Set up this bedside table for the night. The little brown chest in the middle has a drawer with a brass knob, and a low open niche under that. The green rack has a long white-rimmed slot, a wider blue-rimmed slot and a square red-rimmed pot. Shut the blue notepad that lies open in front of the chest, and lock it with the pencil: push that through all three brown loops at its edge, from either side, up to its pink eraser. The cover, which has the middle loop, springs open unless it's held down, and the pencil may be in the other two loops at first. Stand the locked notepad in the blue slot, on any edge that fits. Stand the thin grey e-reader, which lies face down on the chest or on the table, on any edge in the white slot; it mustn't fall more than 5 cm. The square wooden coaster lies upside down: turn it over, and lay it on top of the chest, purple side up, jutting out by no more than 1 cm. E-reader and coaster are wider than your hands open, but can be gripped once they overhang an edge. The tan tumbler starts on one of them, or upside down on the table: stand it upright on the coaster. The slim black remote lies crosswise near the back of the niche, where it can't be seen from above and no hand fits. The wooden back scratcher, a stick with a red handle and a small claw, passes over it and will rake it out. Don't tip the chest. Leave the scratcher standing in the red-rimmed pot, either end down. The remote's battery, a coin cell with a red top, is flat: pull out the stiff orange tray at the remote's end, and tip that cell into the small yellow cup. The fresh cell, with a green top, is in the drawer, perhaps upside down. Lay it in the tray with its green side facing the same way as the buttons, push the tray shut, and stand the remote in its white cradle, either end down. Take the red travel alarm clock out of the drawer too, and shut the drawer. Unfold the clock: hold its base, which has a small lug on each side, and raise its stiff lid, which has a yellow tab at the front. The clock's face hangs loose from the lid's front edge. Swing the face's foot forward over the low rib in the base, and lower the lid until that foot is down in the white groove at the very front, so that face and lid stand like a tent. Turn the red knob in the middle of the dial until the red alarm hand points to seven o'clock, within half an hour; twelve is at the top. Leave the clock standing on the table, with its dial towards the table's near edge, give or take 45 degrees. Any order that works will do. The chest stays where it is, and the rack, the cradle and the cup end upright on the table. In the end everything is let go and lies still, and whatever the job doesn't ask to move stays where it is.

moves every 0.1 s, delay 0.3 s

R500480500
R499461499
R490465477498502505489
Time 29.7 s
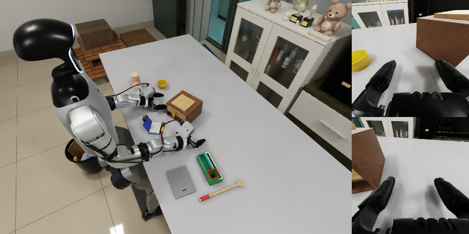C548 R531675385576530557560499420078e455648336 L491674438593523530529508405078e409649401

R481482454497505510489
R477496437493509514480
R479498433491512515485
R486502429488514516482
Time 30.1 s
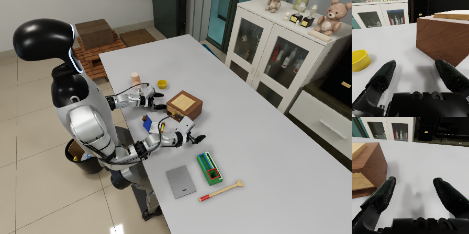C548 R529667381576534555559498419071e453648333 L491674438593523530529508405078e409649401

R491507426488516518489
R501513425491514519494
R508518425495512520500
R508513450498507513500
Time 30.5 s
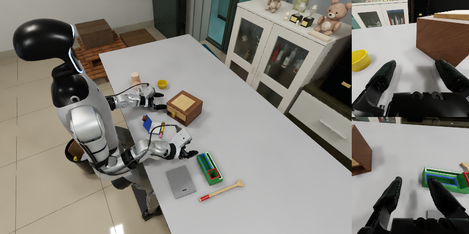C548 R523667357575553539548497412047e449647323 L491674438593523530529508405078e409649401

R503508475501505507500
R499502494502502502500
R500500494
R500500495
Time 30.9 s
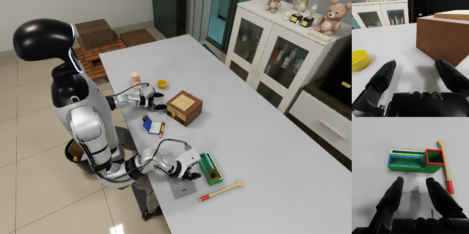C548 R525672337568569526539497408044e454644316 L491674438593523530529508405078e409649401

R500500495
R500500496
R500500497
R500500498
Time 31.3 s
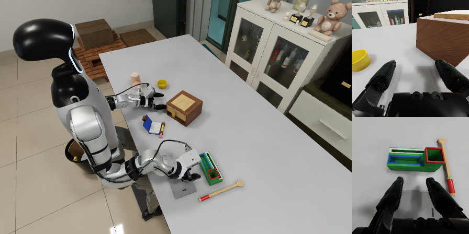C548 R525672336567569527538499408044e454644316 L491674438593523530529508405078e409649401

hold
hold
hold
R499503499
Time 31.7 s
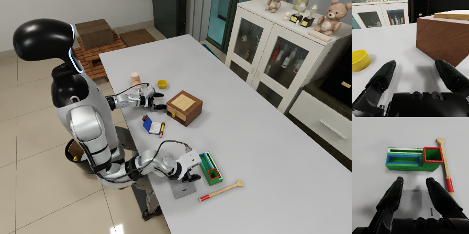C548 R525672336567569526537499407044e454644316 L491674438593523530529508405078e409649401

R499506498
R499505499
R499506500
R499507501
R499507501
R499507501
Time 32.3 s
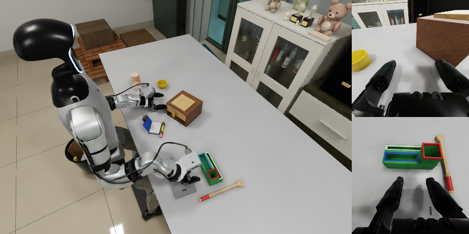C548 R525674334567569526537499407044e453644315 L491674438593523530529508405078e409649401

R498507501
R499507501
R499507500
R499508500
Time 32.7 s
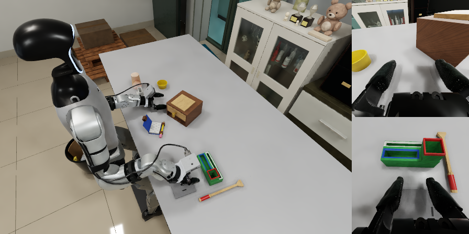C548 R524676334567569527537500407044e452644315 L491674438593523530529508405078e409649401

R499506500
R499506501
R499506501
R500507501
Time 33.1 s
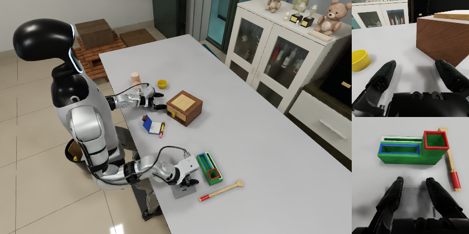C548 R524678334567569527537500407044e451644315 L491674438593523530529508405078e409649401

R500507502
R500507502
R499508502
R498508501
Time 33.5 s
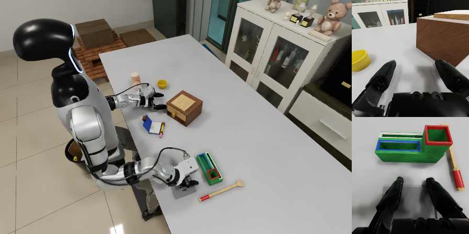C548 R524680334567569527537500407044e450645315 L491674438593523530529508405078e409649401

R500500500500500500500
R500500500
hold
hold
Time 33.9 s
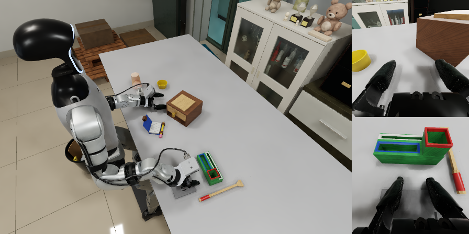C548 R525680334569567527537499407044e450645315 L491674438593523530529508405078e409649401

hold
R499502500
R499504500
R499505500
R499506500
R495506501
R492506501499500503500
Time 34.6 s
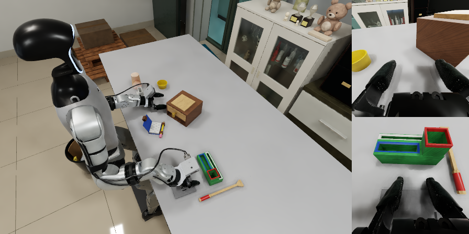C548 R525680334569567527537499407044e450645315 L491674438593523530529508405078e409649401

R488506501499501503500
R485506500499501504500
R484506497499502503500
R484506495500502503500
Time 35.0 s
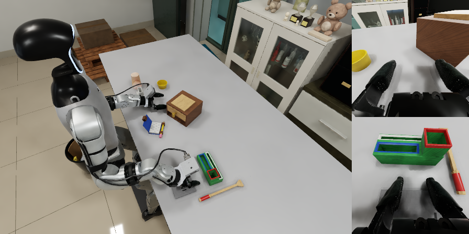C548 R525680334570567527537498407044e450645315 L491674438593523530529508405078e409649401

R484506494500503503500
R483506493500503503500
R483506492500504503500
R483506492500504502500
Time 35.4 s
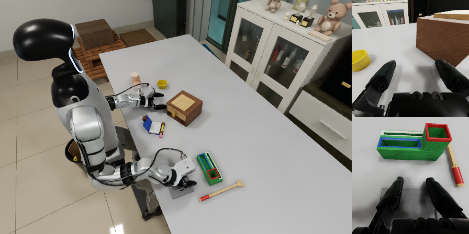C548 R522680333570567526536498407044e446645315 L491674438593523530529508405078e409649401

R484506492500504503500
R483505492500504503500
R483506492500504503500
R483506492500504503500
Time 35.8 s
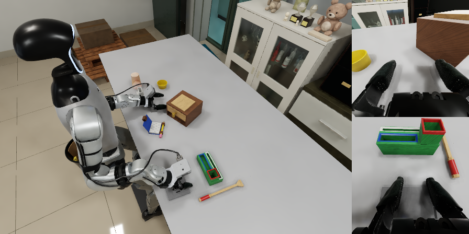C548 R518680331571567524533498406044e442645315 L491674438593523530529508405078e409649401

R483506492500504503500
R482506492500504503500
R482506492500504503500
R482507492500504503500
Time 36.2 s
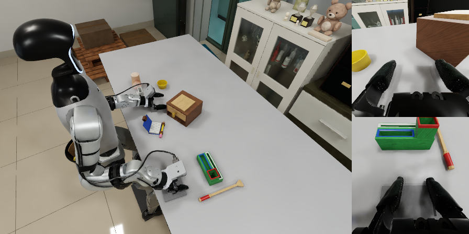C548 R514679329572567521530498405044e438645315 L491674438593523530529508405078e409649401

R482507492500504503500
R482507492500504503500
R485507494500503504500
R486508494500503504500
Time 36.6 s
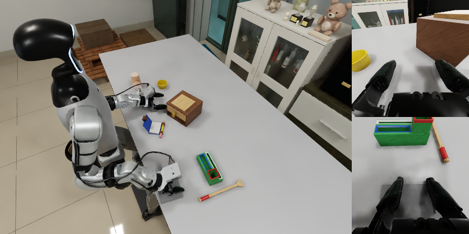C548 R511679327573566519527498404044e434645315 L491674438593523530529508405078e409649401

R485508494500503504500
R485508494500503504500
R484508494500503504500
R484508494500503504500
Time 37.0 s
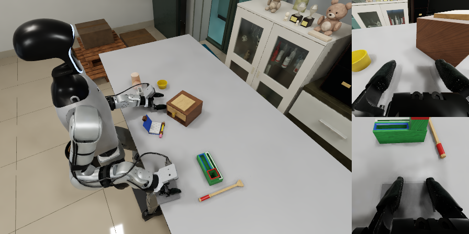C548 R508679325573566517525498403044e431644315 L491674438593523530529508405078e409649401

R484508494500504504500
R487508495500503504500
R489508496500502504500
R490508496500502504500
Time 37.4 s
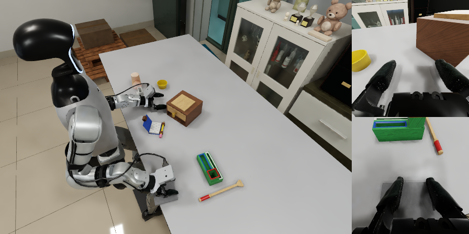C548 R506679324574566516523497403044e428644316 L491674438593523530529508405078e409649401

R491508497500502504500
R491508497500502504500
R491508497500502505500
R492508497500501504500
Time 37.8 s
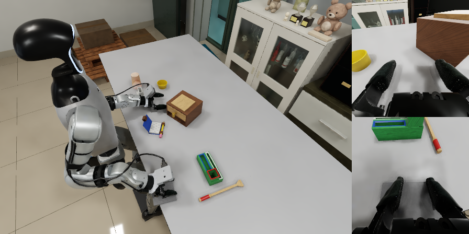C548 R505679324574566515522497403044e427643316 L491674438593523530529508405078e409649401

R492508497500501504500
R493508498500501504500
R493508498500501504500
R493508498500501504500
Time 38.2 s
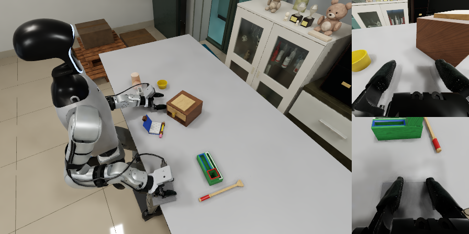C548 R504679323574566515522497402044e427643316 L491674438593523530529508405078e409649401

R490508497500501504500
R488508496500501504500
R494500498500501504500
R502492501500502504500
R498479498505499500500
R492466494509496494500
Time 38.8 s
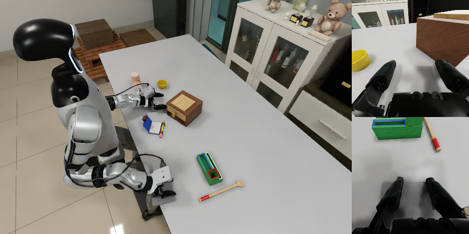C548 R504679323574566515522497403044e426643316 L491674438593523530529508405078e409649401

R486466486519499487495
R483472480527503484495
R482485474531510486494
R484491471530515488500
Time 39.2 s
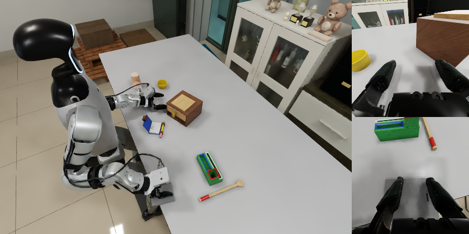C548 R500674321572567520522505403043e425642314 L491674438593523530529508405078e409649401

R485498472530518491500
R484502472529520493500
R485505472529521494500
R485506474529521494500
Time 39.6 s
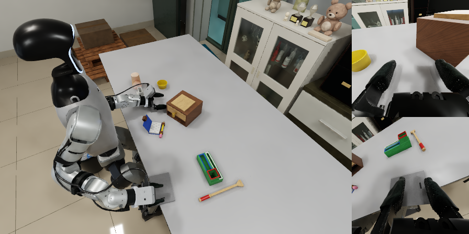C548 R494670314582548531512537408037e417639318 L491674438593523530529508405078e409649401

R486508476530521494493
R485509478530521494493
R485510483531519493500
R484511486532517492500
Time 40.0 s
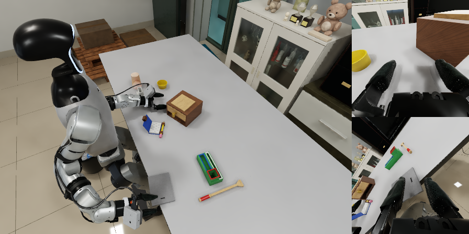C548 R490672306590535525494567426035e416640321 L491674438593523530529508405078e409649401

R485510494533511490500
R486509500533505489500
R488505511531495489500
R489504522529487490500
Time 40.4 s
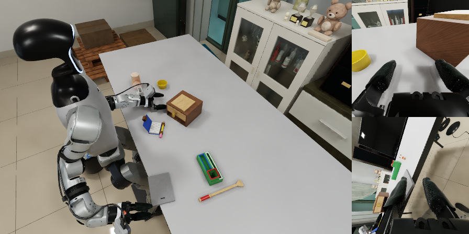C548 R486675302596521517487590459030e418642321 L491674438593523530529508405078e409649401

R491503518518489494500
R492504509508495499500
R495502502
R498500499
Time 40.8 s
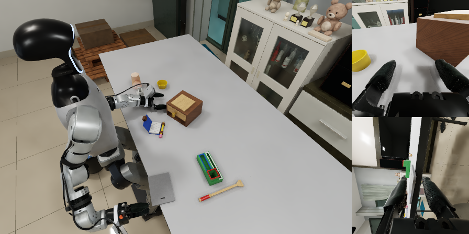C548 R483675306596501528500600493030e423642315 L491674438593523530529508405078e409649401

R498501498
R498501498
R498501498
R499500498
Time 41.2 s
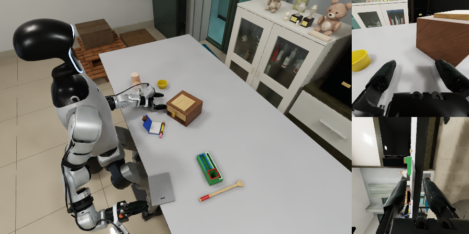C548 R482676308595499531501600499030e425642314 L491674438593523530529508405078e409649401

hold
hold
hold
hold
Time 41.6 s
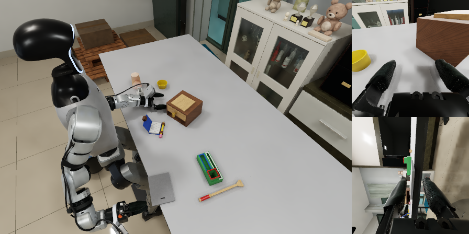C548 R481676307595500530501600498030e425642314 L491674438593523530529508405078e409649401

R503500501
R505500502
R507499502
R509498502
R509498502
R508499502
R509498502
R510498502
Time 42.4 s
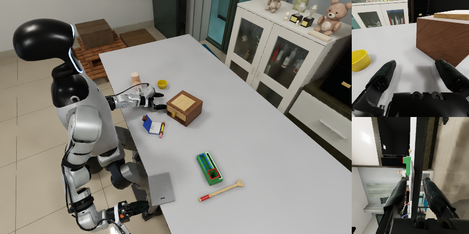C548 R483676308595501531500600497030e425642314 L491674438593523530529508405078e409649401

R509498502
R508499502
R509499503
R508498502
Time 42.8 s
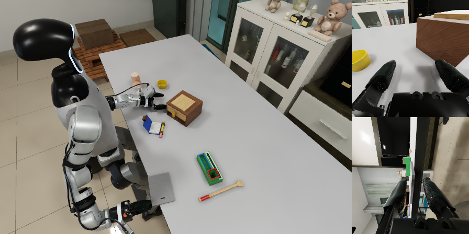C548 R486676308595501531500600497030e426642314 L491674438593523530529508405078e409649401

R508498502
R509498502
R508498502
R506497502
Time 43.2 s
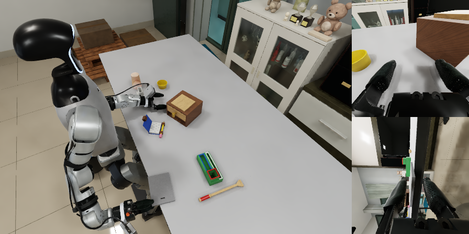C548 R487676309595501531500600497030e427643315 L491674438593523530529508405078e409649401

R503498501
R503497501e500499497
R503498501
R503499501
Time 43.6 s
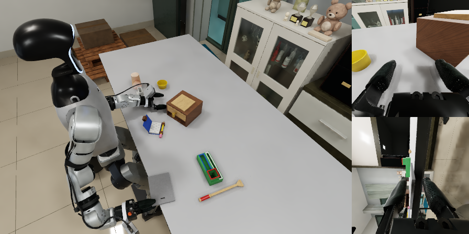C548 R489676309595501531500600497030e427643315 L491674438593523530529508405078e409649401

hold
hold
hold
hold
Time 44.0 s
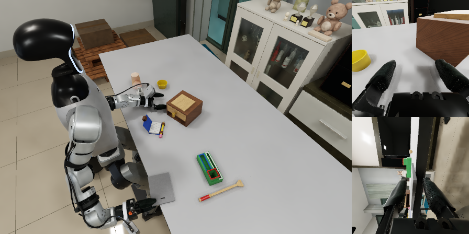C548 R490676310595500531501600497030e427643315 L491674438593523530529508405078e409649401

hold
hold
hold
R499500500501500500469
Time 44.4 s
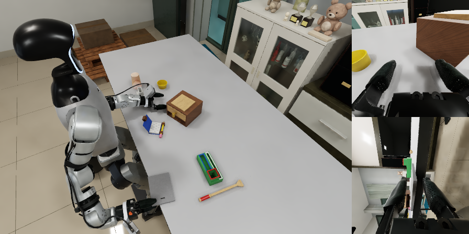C548 R490676309595500530501600498030e427643315 L491674438593523530529508405078e409649401

R499500500501500500469
R499500500500500500483
R499501500500500501494
R500501500500500501494
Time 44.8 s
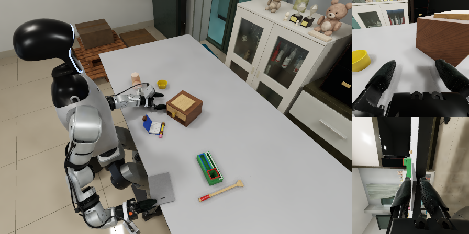C548 R490676309595500530501600498012e427643314 L491674438593523530529508405078e409649401

R499501500500500501494
hold
hold
hold
hold
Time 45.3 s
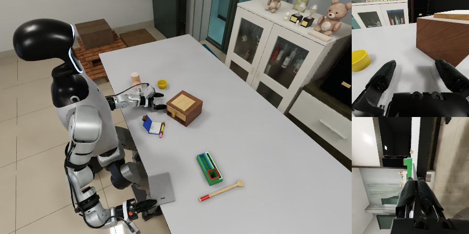C548 R490675309595499530501600498006e427643314 L491674438593523530529508405078e409649401

R502484506497495499494
R505467511495490499494
R513455521490480495494
R522449528488473490494
R525455532485469489494
R525459533485468490494
R526463531484469489494
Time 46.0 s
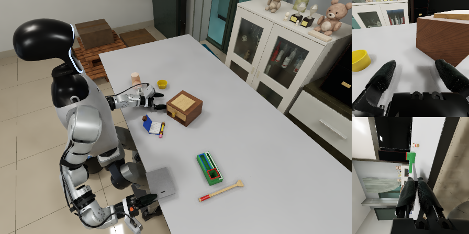C548 R491668314590504544501599489006e424641313 L491674438593523530529508405078e409649401

R526467529483470489494
R524472527481471489494
R523473525481472488494
R522475524479474487494
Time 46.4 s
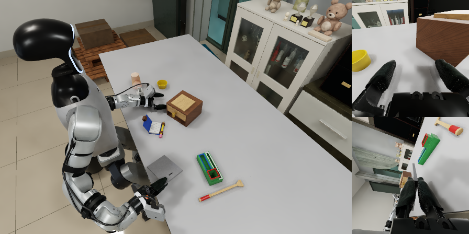C548 R499656324568508573518594472006e432638305 L491674438593523530529508405078e409649401

R522477523478475487494
R522479521476476487494
R521480520476477487494
R520483518475479488494
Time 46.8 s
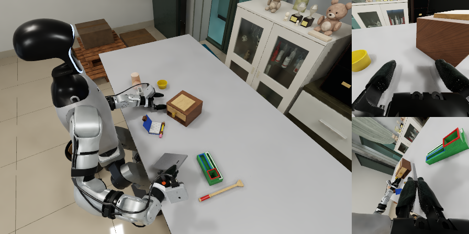C548 R505649332543523587540582458006e446631298 L491674438593523530529508405078e409649401

R519485517474480488494
R518486515472481488494
R517488514472482489494
R516490513471482490494
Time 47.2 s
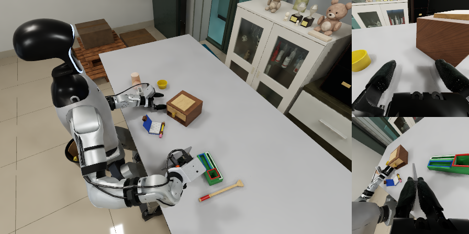C548 R511645339524546585563560450006e460622296 L491674438593523530529508405078e409649401

R515492513470483491494
R515496510469484492494
R514498508468485493494
R513501505467485493494
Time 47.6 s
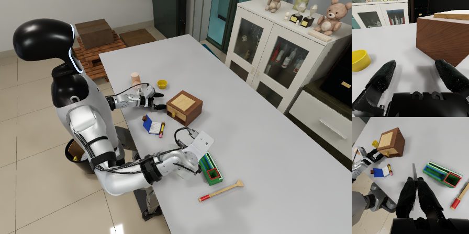C548 R517643344514570570581533451006e472611300 L491674438593523530529508405078e409649401

R514502503466486494494
R514504504467484495494
R517504503468484494494
R518506502470481494494
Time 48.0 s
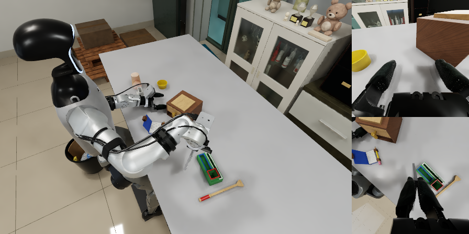C548 R521643348509590543592508463006e481603309 L491674438593523530529508405078e409649401

R519505503472478494494
R521505504476474495494e509490529
R523506504480472495494e506492527
R524510504486469497494
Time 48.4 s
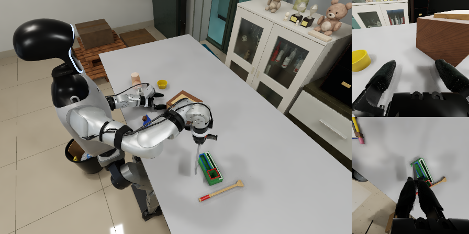C548 R525648349508599509599494486006e488600321 L491674438593523530529508405078e409649401

R523513505491467499494
R520504503496477497494
R514496499498489496494
R509491498499498496494
